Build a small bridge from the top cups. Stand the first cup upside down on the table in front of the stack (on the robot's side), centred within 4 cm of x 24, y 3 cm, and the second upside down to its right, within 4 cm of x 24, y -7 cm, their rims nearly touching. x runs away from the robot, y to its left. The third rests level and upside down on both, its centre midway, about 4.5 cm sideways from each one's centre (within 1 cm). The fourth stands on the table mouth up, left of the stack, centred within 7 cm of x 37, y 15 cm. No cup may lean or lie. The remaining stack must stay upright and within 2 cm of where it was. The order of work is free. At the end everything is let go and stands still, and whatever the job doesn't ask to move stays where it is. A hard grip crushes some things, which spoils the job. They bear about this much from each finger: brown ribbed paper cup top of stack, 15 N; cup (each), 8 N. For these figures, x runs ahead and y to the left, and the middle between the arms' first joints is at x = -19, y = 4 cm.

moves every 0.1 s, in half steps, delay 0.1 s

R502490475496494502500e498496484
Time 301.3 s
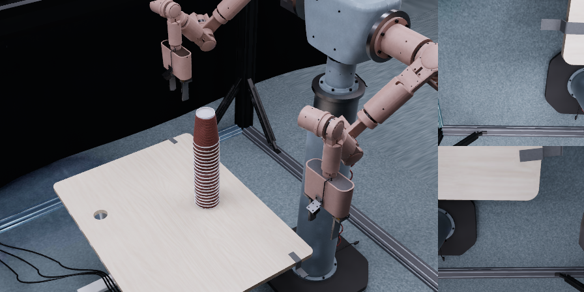C538 R466794717502600499443502582082e491758755 L578792542502600498442503582082e599759586

R508464414488482504500e497482446
R523420336475464510500e497460395
R546374279465448518500e504434359
R575336257461438523500e515410342
R602314263463436528500e529392342
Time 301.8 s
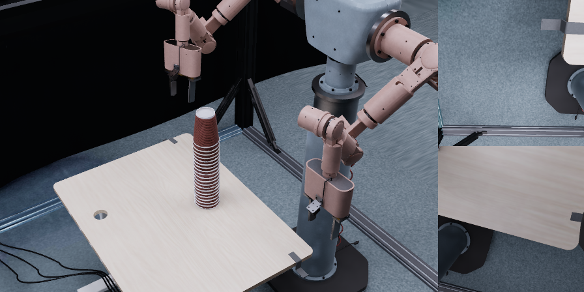C538 R475769673495596474417510555082e492747734 L578792542502600498442503582082e599759586

R616320304467442529500e538392365
R613352356475450527500e541408398
R576412421486470517500e528442442
R531466470496488507500e513476477
hold
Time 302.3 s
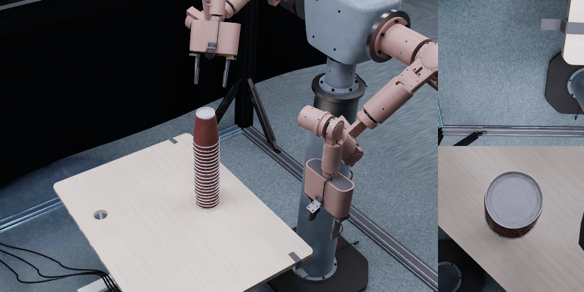C538 R497737641491587452402501520082e499727709 L578792542502600498442503582082e599759586

R495508504
R495508504
R495508504
R496504502
R496504502
R499502502
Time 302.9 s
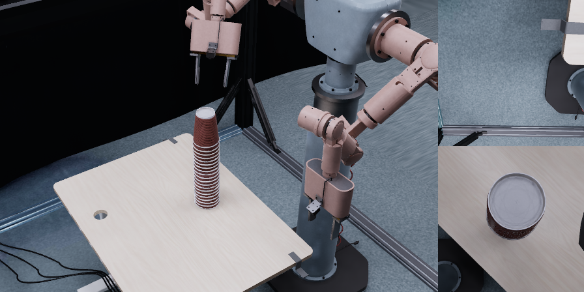C538 R497737641491588453402500520082e499727709 L578792542502600498442503582082e599759586

hold
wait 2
R496514495501508498500e506508499
R489548483502526497500e518528498
R486586474504546498500e533552497
R485608471503556499500e546564499
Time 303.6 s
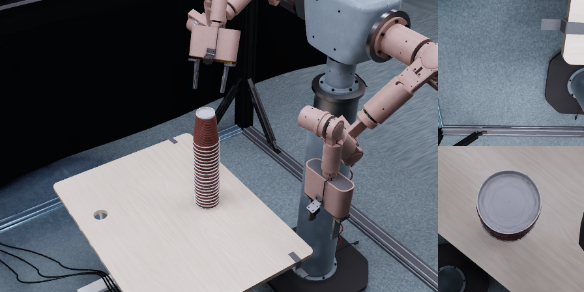C538 R495744639485588456406502534082e501731709 L578792542502600498442503582082e599759586

R485606476501552503500e549564501
R490590482499542504500e544554502
R499558490501526503500e531534501
R502522497500510500500e514514500
R501504498
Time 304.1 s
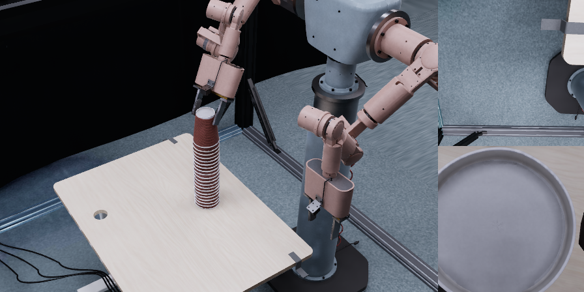C538 R493766634470589465425500566082e511744709 L578792542502600498442503582082e599759586

hold
hold
hold
R500500500500500500484
R500500500500500500484
R500500500500500500493
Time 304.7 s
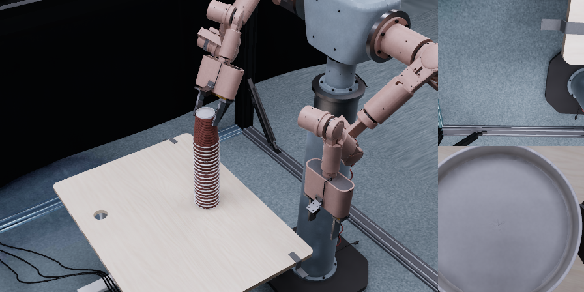C538 R493766634470589465425501566072e511744709 L578792542502600498442503582082e599759586

hold
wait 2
R500478500
R500456500
R501420498
R501396498e469412475
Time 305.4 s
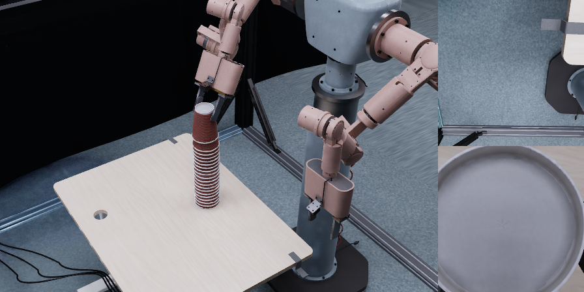C538 R492759634469589465426501567069e510739707 L578792542502600498442503582082e599759586

R509386497e469400475
R514386497
R545406496
R578422494
R594432492e530428469
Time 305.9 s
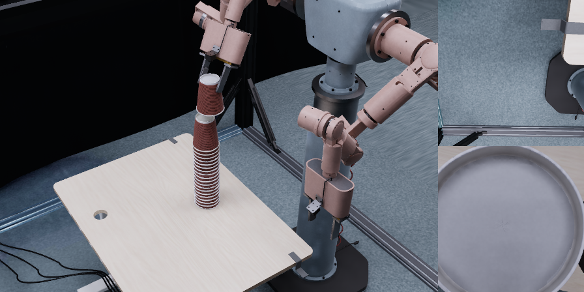C538 R499733634469588465426501567069e509717699 L578792542502600498442503582082e599759586

R598436492e529424474
R594436495
R599436495
R587444495
R570452495
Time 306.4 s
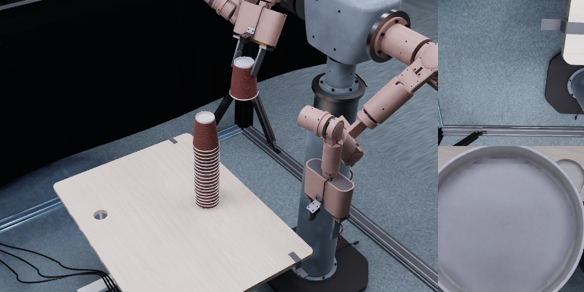C538 R527717632470589465426502567069e516697693 L578792542502600498442503582082e599759586

R535470497
R507488500
hold
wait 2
R497506498e497504501
R490522489499502502500e493512503
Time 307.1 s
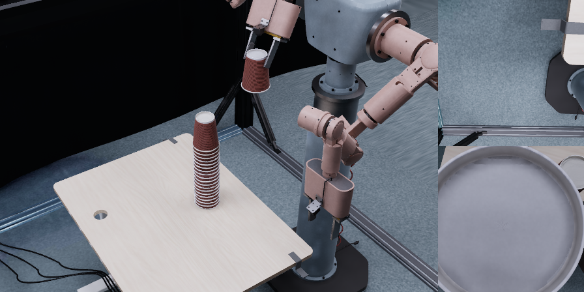C538 R531713632469588465425501567069e516687694 L578792542502600498442503582082e599759586

R482546476497506505500e488524504
R473572468497508505500e482536505
R468594465497508505500e477544509
R465616463496508507500e473554511
R464638467497508508500e473560516
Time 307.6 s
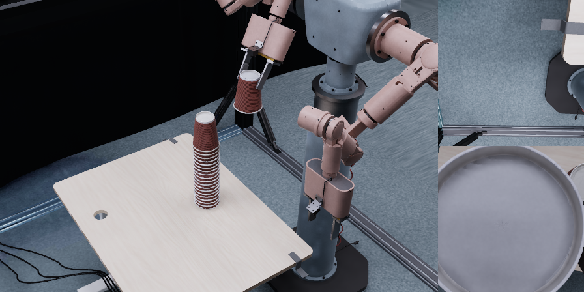C538 R525733623463585463430500571068e512696696 L578792542502600498442503582082e599759586

R467656474498506506500e472566517
R474668485499502504500e471568522
R481678500499498504500e473570527
R487686516e474570529
R496688531504494498500e478568531
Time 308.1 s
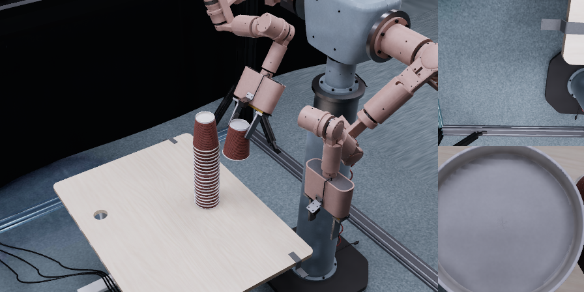C538 R519772619459583462432499573068e506711701 L578792542502600498442503582082e599759586

R505684544505492496500e479564532
R513672556506492494500e485558531
R518656564507492493500e489552528
R519636565507492493500e490544527
R520612561507492493500e493536522
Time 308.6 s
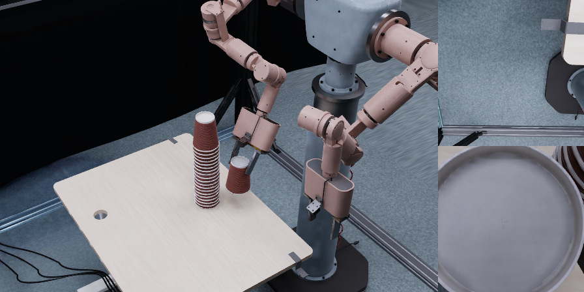C538 R522819633466587464427500568068e501726708 L578792542502600498442503582082e599759586

R518582550504494493500e495526516
R511548531e499516509
R504518512e501508503
R501504503
hold
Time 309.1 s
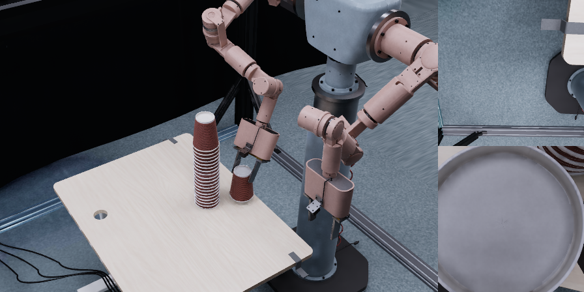C538 R524830640469588465425500566068e500731711 L578792542502600498442503582082e599759586

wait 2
R492502497e500500500
R475504491e494498506
R469504489e491496506
R482502495e496498502
R496500499
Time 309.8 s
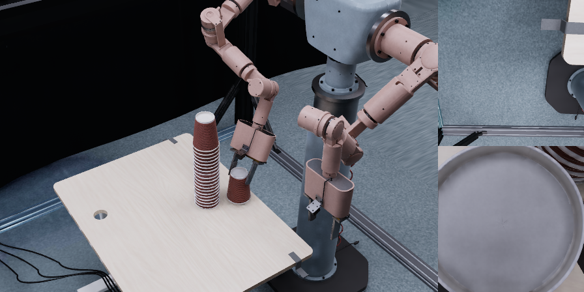C538 R521832639470588465425501566068e499731713 L578792542502600498442503582082e599759586

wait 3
R500502500
R500504500
R500504500
R500506500e503524509
R500506500e504528512
R501508503
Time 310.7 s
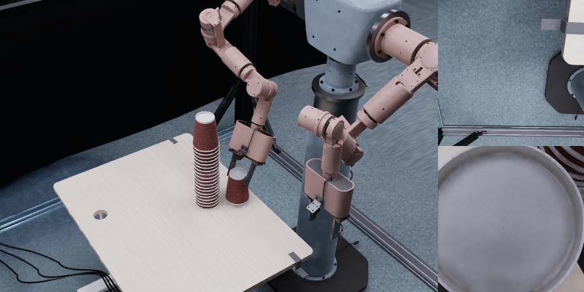C538 R520832638469588464425501566068e499732713 L578792542502600498442503582082e599759586

R501506503
R500506500
R500506500e506522509
R500504500e505526510
R502506501
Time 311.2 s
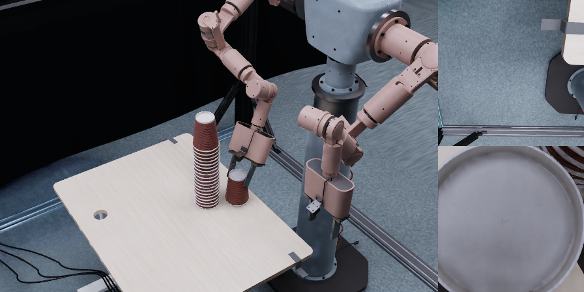C538 R520833638469588464425501566068e499736715 L578792542502600498442503582082e599759586

R501506503
R500506500
R500506500
R500500500
R500500500
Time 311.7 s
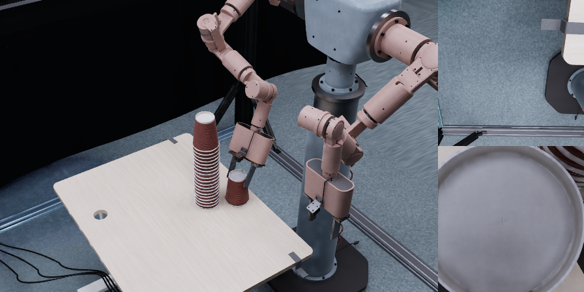C538 R520834638469588464425501567068e500738716 L578792542502600498442503582082e599759586

hold
hold
R500500500500500500515
R500500500500500500515
R500480500500500500505
R500458500
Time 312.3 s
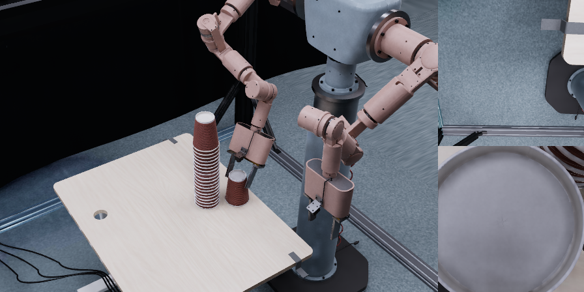C538 R521834639470589465425501566083e498736716 L578792542502600498442503582082e599759586

R497428505e481474504
R490400505e473460504
R480396513
R472394520
R467394524
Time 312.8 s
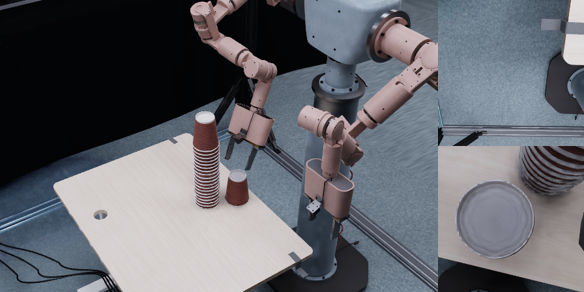C538 R519813641470589465425501566083e493728717 L578792542502600498442503582082e599759586

R467396524
R467394524
R467392524
R464392515
R461396508
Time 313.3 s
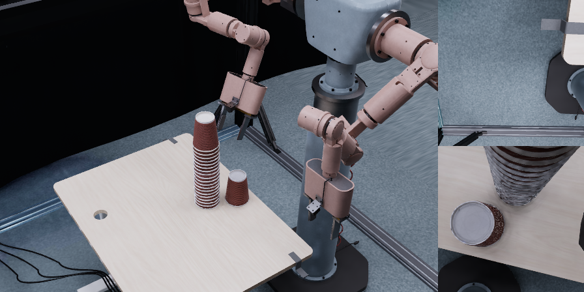C538 R511786647470589465425501566083e484710722 L578792542502600498442503582082e599759586

R454400489
R449406472
R447414456e504438498
R445420445e512446489
R451430447
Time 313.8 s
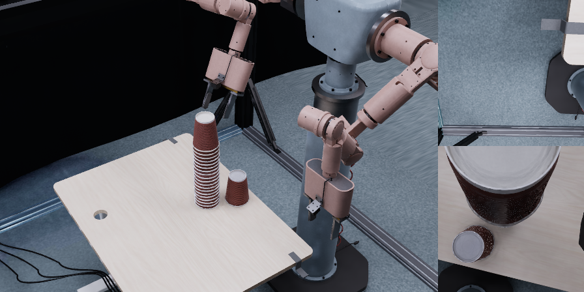C538 R497760640469589465425500566083e482694725 L578792542502600498442503582082e599759586

R461442453
R480468475
R495490492
hold
hold
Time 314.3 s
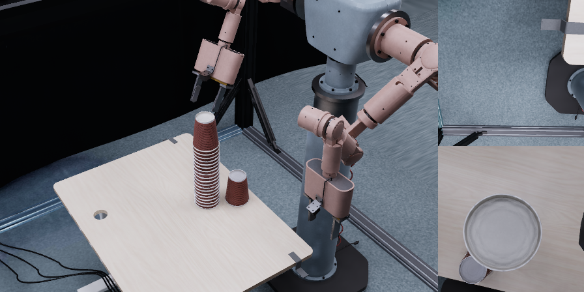C538 R492752634469588465425500566083e484689723 L578792542502600498442503582082e599759586

hold
R498534499e499520497
R499600497e496558495
R504618501e498568496
R506568502e501538496
R503518502
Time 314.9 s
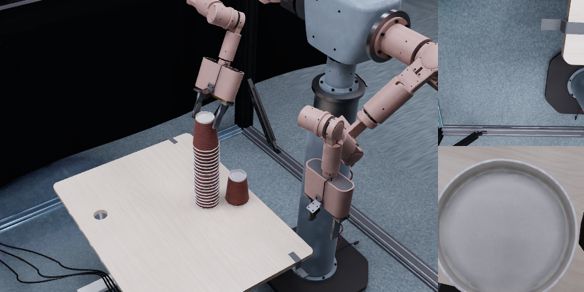C538 R493770634470589465425500566083e483698723 L578792542502600498442503582082e599759586

hold
hold
hold
R500500500500500500483
R500500500500500500483
R500500500500500500493
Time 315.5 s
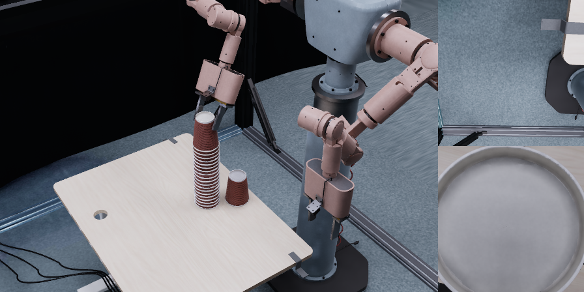C538 R493770634470589465425500566069e483698723 L578792542502600498442503582082e599759586

hold
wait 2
R500478500
R500456500
R498422499
R498398499
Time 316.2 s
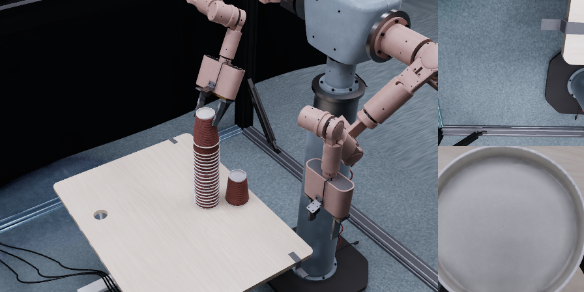C538 R493763633470589465425501566068e483695723 L578792542502600498442503582082e599759586

R498386506
R497388515
R490404548
R483422577
R478432588
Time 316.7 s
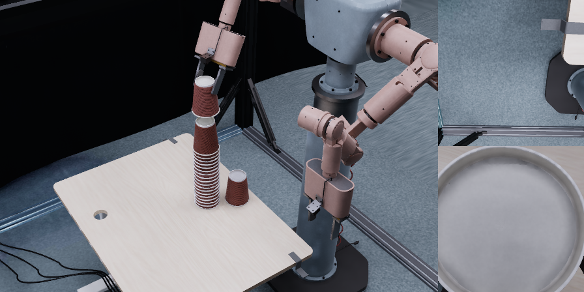C538 R492736642470589465425500566068e482679730 L578792542502600498442503582082e599759586

R475436596
R478438596
R480438597
R481446583
R482452572
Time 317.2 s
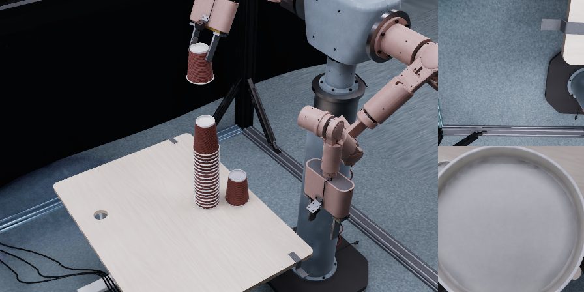C538 R487721666470589465425500566068e477671748 L578792542502600498442503582082e599759586

R489474538
R495492511
hold
hold
hold
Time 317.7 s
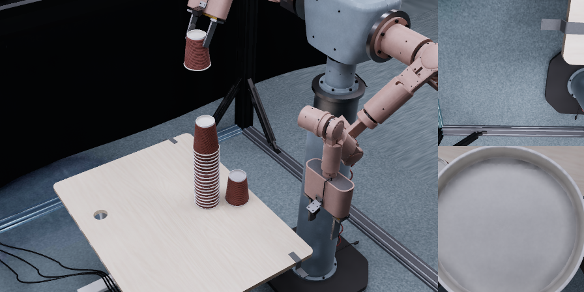C538 R486717671469588465425500567068e476671753 L578792542502600498442503582082e599759586

R496516495503504499500e498506492
R486562481504512498500e496528473
R477626466507522497500e492560454
R476686460509528497500e491590437
R486728462511528498500e498616427
R507760471512524500500e508636422
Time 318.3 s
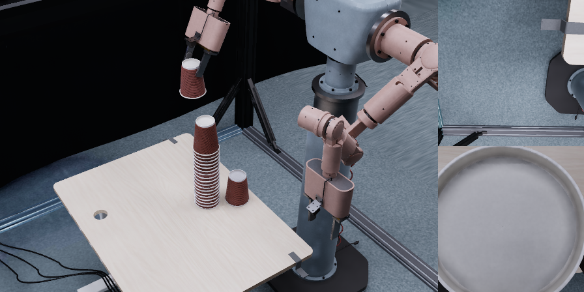C538 R480751663464590476441498581068e476687743 L578792542502600498442503582082e599759586

R534772481507518504500e521646423
R561762490504508505500e535650435
R589740496499500504500e548644441
R608706499494494501500e555630452
R612664501494488498500e553608466
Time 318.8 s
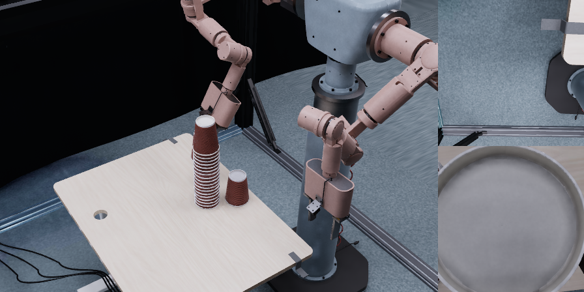C538 R495814660459589479449497586068e483719728 L578792542502600498442503582082e599759586

R593616504494490498500e546580477
R564568501497492498500e531548485
R531526501e513518494
R507506500
hold
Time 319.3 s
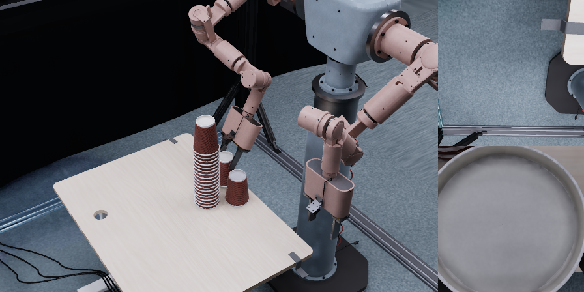C538 R509831660462589475445500583068e490733724 L578792542502600498442503582082e599759586

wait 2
R494506494
R490512486
R492516490
R498516496
R501510498500500500515
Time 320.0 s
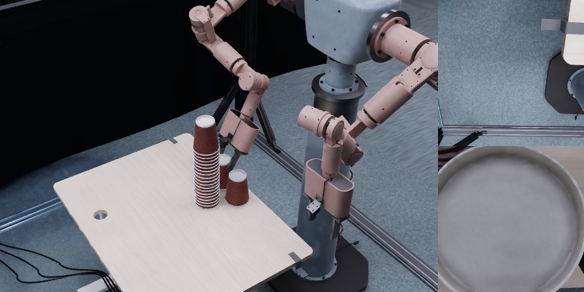C538 R507833658461589474445500584068e491734723 L578792542502600498442503582082e599759586

R500504500500500500515
R500500500500500500505
hold
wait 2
R500482500
R500462500
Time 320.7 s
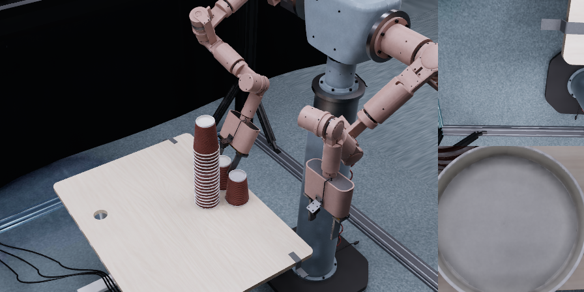C538 R507833658461589474445500584083e491733723 L578792542502600498442503582082e599759586

R501432498
R496408495
R493396486497494501500e478440500
R491396480499490502500e478436500
R489394476500492500500
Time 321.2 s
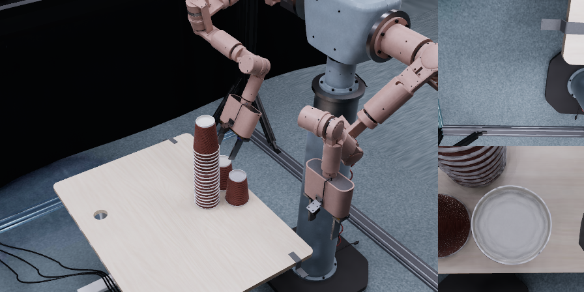C538 R507811656463589473442500581083e487721722 L578792542502600498442503582082e599759586

R490396475500492500500
R489394476497492501500
R492394476497490501500
R488396475499490502500
R487394472500492500500
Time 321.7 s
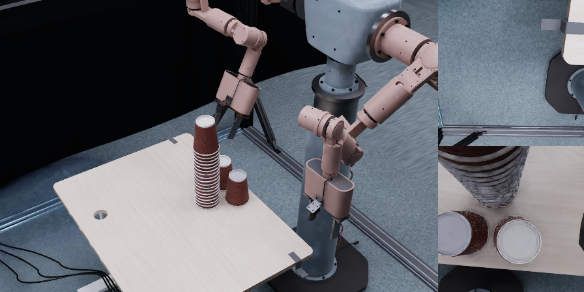C538 R506784650465589469434500575083e484704723 L578792542502600498442503582082e599759586

R480400468500492500500
R475402462497492501500
R462414452497492501500
R453424443500490500500e505454503
R453440448498492499500
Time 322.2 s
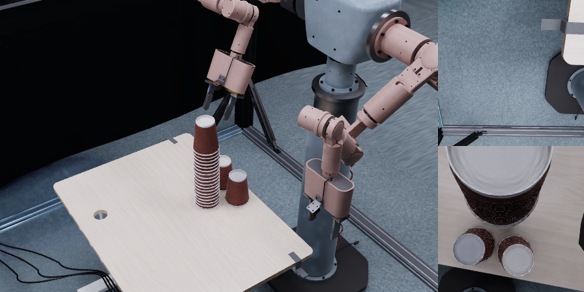C538 R499764641468589467428499569083e483691723 L578792542502600498442503582082e599759586

R457452453498494499500
R479476474
R495492492
hold
hold
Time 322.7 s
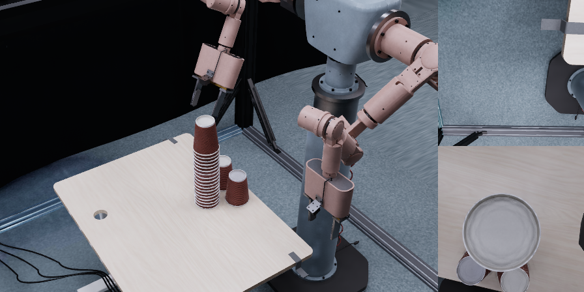C538 R492755633469589465425500566083e484688723 L578792542502600498442503582082e599759586

hold
R498536499e497520498
R499600497e494558494
R504616501e497568493
R506566502e499538494
R504516501
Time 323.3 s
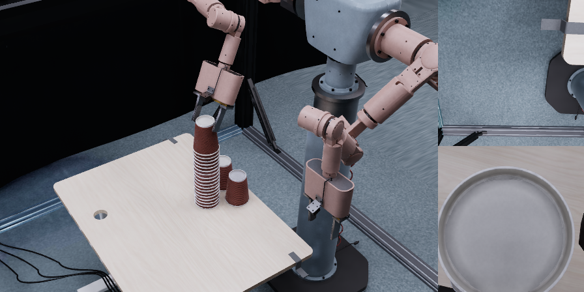C538 R493772633470589466425500566083e484695723 L578792542502600498442503582082e599759586

hold
hold
hold
hold
R500500500500500500483
R500500500500500500483
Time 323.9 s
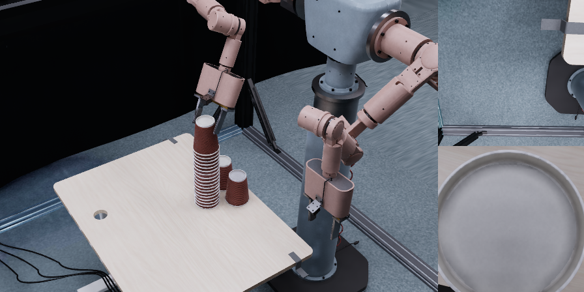C538 R493773633470589466425500566078e484696722 L578792542502600498442503582082e599759586

R500500500500500500492
hold
hold
hold
R500478500
R500456500
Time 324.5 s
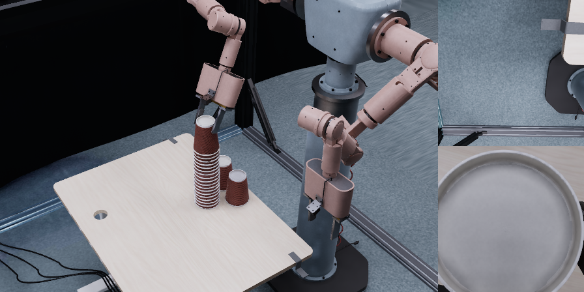C538 R493771633470589465425500566068e484694722 L578792542502600498442503582082e599759586

R498420499
R498398499
R501386506
R506388513
R520404542
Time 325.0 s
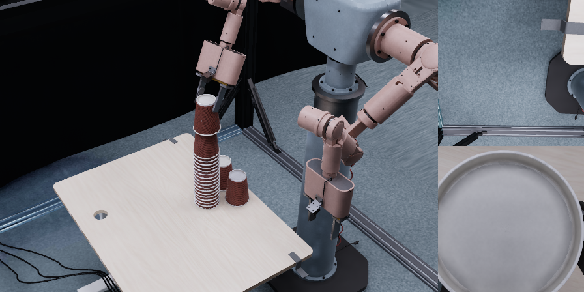C538 R494747634470589465425500566068e485682724 L578792542502600498442503582082e599759586

R536424569
R540432581
R541434584
R542438582
R541438584
